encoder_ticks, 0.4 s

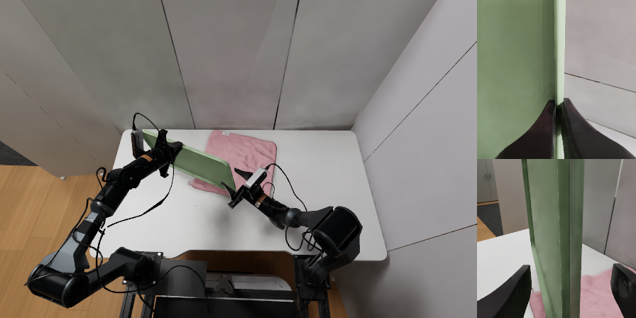R joints 44 95 -25 -7 -61 -1, 280 -7 221, 64 77 -7, 77 -63 5, 65. L joints -15 66 -54 -29 24 -63, 339 165 337, 77 -44 -47, 46 -13 88, 6. Camera -95 -45 1032, 49 1 -87, 2 -100 0
2550,3134,1764,1967,1355,2036,65,1876,2798,1433,1719,2317,1332,6

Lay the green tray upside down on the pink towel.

2556,3153,1723,1980,1378,2024,41,1876,2798,1433,1719,2317,1332,0
